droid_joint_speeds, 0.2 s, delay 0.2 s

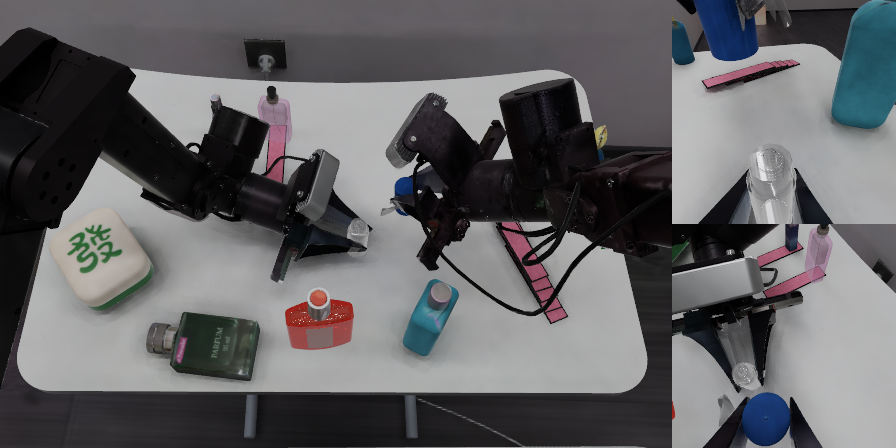R joints 24 93 40 4 -25 -27, 320 -87 126, 37 63 -68, 86 -51 0, 24. L joints -26 141 69 19 71 54, 312 -37 36, -25 -93 -25, -97 26 0, 24. Camera -5 -5 691, 45 -1 -89, 0 -100 1

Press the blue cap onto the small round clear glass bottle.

[0.05, -0.04, -0.09, 0.11, 0.01, 0.07, 0.85, 0.00, 0.00, 0.00, 0.00, 0.00, 0.00, 0.86]
